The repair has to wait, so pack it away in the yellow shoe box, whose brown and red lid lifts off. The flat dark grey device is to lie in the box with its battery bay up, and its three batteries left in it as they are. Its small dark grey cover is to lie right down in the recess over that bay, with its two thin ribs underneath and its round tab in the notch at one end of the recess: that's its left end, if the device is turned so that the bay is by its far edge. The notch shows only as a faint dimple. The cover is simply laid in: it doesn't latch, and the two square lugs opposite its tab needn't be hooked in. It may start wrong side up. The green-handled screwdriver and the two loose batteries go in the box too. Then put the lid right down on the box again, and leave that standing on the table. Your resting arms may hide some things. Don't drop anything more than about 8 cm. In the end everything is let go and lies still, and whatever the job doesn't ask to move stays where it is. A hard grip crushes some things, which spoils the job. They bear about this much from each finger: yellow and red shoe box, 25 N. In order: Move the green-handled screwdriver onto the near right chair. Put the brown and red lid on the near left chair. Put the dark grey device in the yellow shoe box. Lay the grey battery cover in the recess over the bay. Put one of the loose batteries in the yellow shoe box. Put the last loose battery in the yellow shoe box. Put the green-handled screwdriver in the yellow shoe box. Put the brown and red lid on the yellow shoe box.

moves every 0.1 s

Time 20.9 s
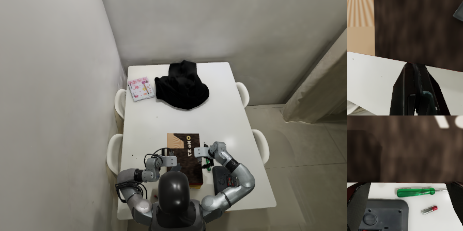C557 R537757350464593499498500600081e576712311 L490758354531582547504549413000e443735318

R459489513501492502500 L479489507501503500500
R459494509500493501500 L480489505501504499500
R456497508499493501500 L477491504501504499500
R457498507499493501500 L478493502501504498500
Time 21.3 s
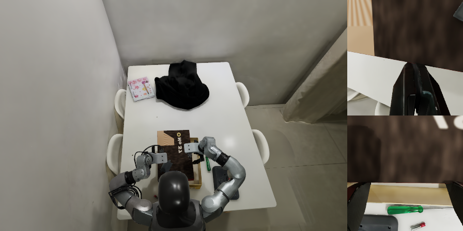C557 R525755354463593498494500600081e568713320 L477756357528583548507548413000e435736310

R456498506500492501500 L478493502502504498500e481495478
R455498506501492501500 L477493502502504498500e482493476
R456498505501492501500 L479494502501504497500
R456498504501493501500 L479494501502504496500
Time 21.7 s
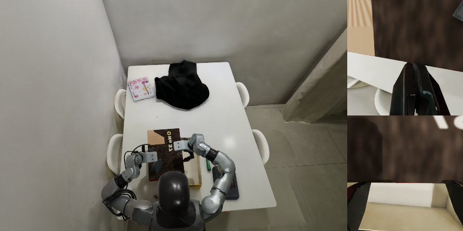C557 R512755357463593496490501599081e558714327 L464756357526583549509548413000e428734301

R454498502501492501500e464494513 L476494499502503497500
R455497501501492501500e465493511 L479493498502503497500
R456498496501493501500 L479492496502503497500
R454499492500493502500 L477493492502503497500
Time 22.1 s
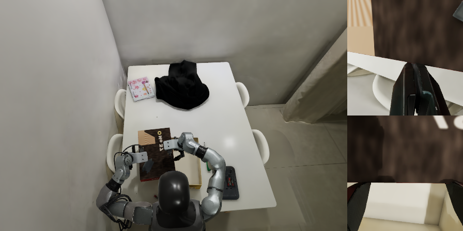C557 R499756358464593494485501599081e547712330 L451757356523584549513547413000e425733292

R455498491501493502500 L478493491502504497500
R456497490501493502500 L478490490504504497500
R455496487501492501500 L477489488504503497500
R457497486501492501500 L478489487504503498500e497497478
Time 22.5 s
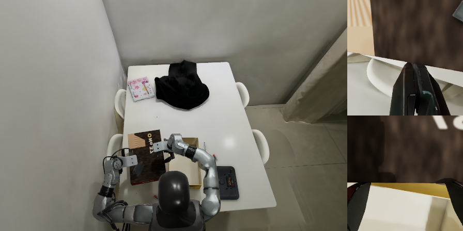C557 R486756355464593492482501598081e536713331 L438757351521584550516547413000e423733283

R457501486501493501500 L478492488504503497500e499501481
R456507485502493502500 L478498488504503497500
R461507487502493502500 L482500491504503497500
R469517489502493502500 L491512494504505499500
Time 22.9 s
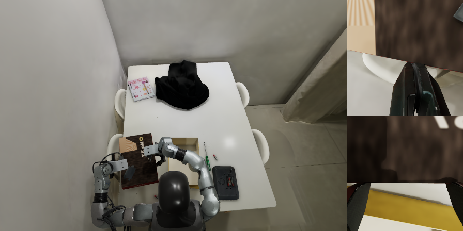C557 R475759351464593490479502598081e526715329 L427759347521583552520548415000e424735277

R475526491503493503500 L498524496503506499500
R479528492503493502500 L504527497502506499500e502507492
R483530492503493502500 L509531499501507498500e502507495
R485531493503493502500 L512533500501506498500
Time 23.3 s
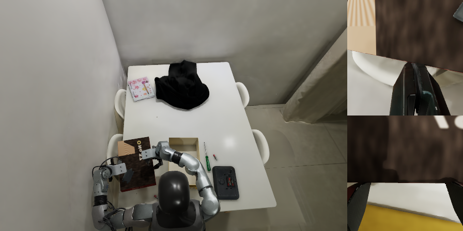C557 R472771350464593490479502598081e522721328 L424770346520582553520549415000e425739275

R487531493502493503500 L515532501502507497500
R487518493503493502500 L515520500501507498500
R486514493503493503500 L515515501501507497500
R486513492503493503500 L515514501501506497500
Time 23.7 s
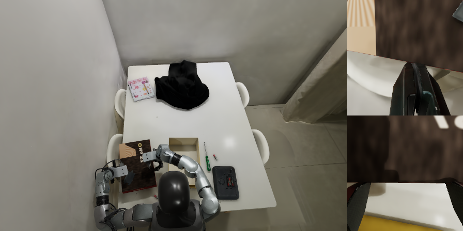C557 R472779351463593490479502598081e521726327 L424778346520583553520549415000e426742275

R486515492502493503500 L516516501502506496500
R485511492502493502500 L516513500502506497500
R485507492502493502500 L516509501502506497500
R486505492502493503500 L517506501501507496500
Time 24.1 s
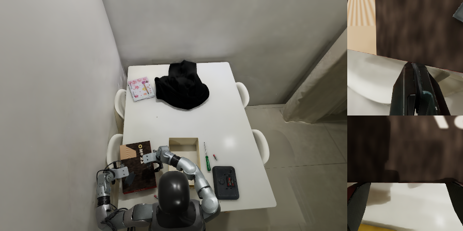C557 R472784351464593490479502598081e520729326 L424783346519582553520550416000e427744275

R486504491502493503500 L517505501501507496500
R485504490502492503500 L517505500501507496500
R485504490503492502500 L517505500502506496500
R485504490502493503500 L517505501502506496500
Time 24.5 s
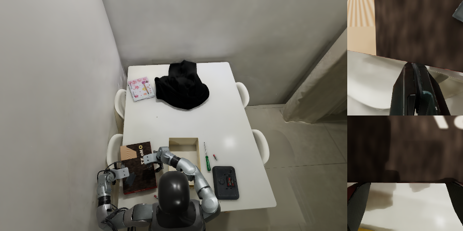C557 R472787351464593490478502598081e519730325 L424786346520583553520550415000e427745275

R485504490502493503500 L517504501502506496500
R485501491502493503500 L517501501501507496500
R485499491502493502500 L517499501501507496500
R485498490502493502500 L517498501501507496500
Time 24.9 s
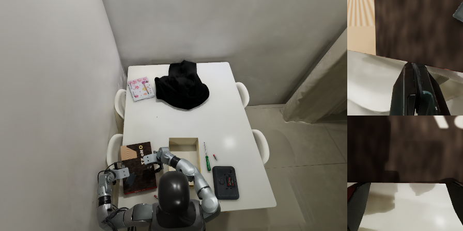C557 R472788351463593490479502598082e519731325 L424787346520582553520550416000e427745276

R485497490502493503500 L517498500501507496500
R485496489502492503500 L517498500502507496500
R485496489502492503500 L517497500502506496500
R485497489501493503500 L517497501502506496500
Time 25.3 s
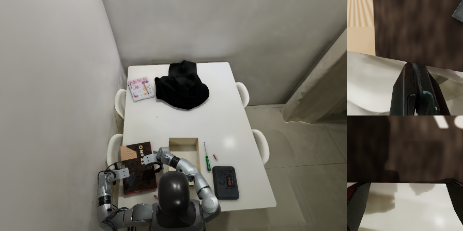C557 R472788351463593490478501598082e519731325 L424788346520583553519550415000e427745276

R485497489501493503500 L517497501501506496500
R485497490501493502500 L517496501502506496500
R485497490501493502500 L517497501502506496500
R485497490502493503500 L517496501502506496500
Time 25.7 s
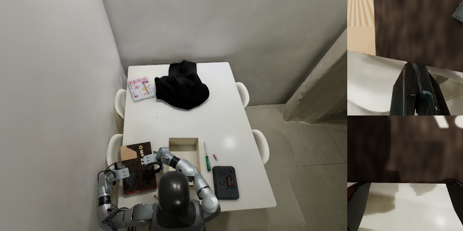C557 R472788351464593490479502598082e519731324 L424788346520582553519550415000e427745276

R485496490502492503500 L517497501502506496500
R485496490502492503500 L517497501502506496500
R485496490502493502500 L517497501502506496500
R485496489502493502500 L517497501501506496500
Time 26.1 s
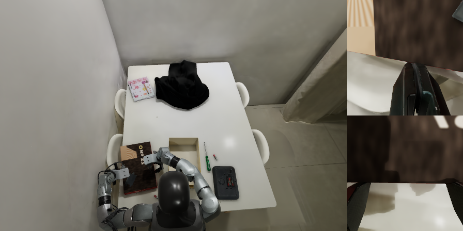C557 R472788351463593490479502598082e519731325 L424788346520582553519550415000e427745276

R491498493502495501500 L511498501501505496500
R497499497502497500500 L505499501501504497500
R502501500502499499500 L499501501500503497500
R507503501501501498500 L494501501499500498500
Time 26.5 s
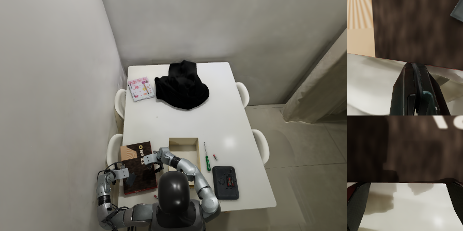C557 R472788351463592492479500598082e521730326 L424788346523582552518550415000e427745277

R507489501 L495486502499500499500
R505474500 L498470502
R505463496501499500493 L505470512497505501540
R508462492500499501493 L511480521494509501540
